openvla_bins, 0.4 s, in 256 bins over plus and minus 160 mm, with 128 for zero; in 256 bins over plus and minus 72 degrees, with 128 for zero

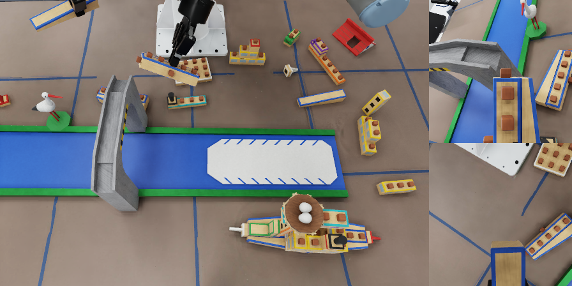R -340 -336 677, -17 27 95, 57 81 -13, 32. L -108 -220 734, -44 79 43, -27 -57 78, 14. Camera 791, 5 -42 -91

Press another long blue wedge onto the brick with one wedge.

201 176 89 144 125 161 1 127 129 133 126 130 128 0
